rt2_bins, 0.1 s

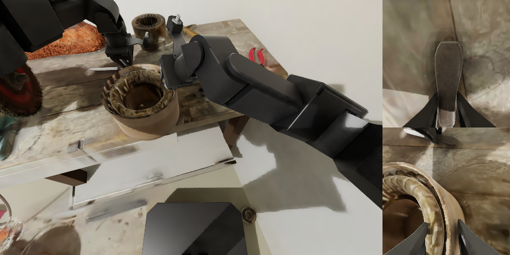R 536 84 99, 41 55 -73, 52 -80 -31, 32. L 694 249 16, 1 -1 -100, -100 -6 -1, 21. Base. Camera 217 26 392, 50 -1 -86, -1 -100 1

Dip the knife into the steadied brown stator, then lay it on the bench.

0 129 129 129 128 129 128 255 128 128 128 128 128 128 255 128 128 128
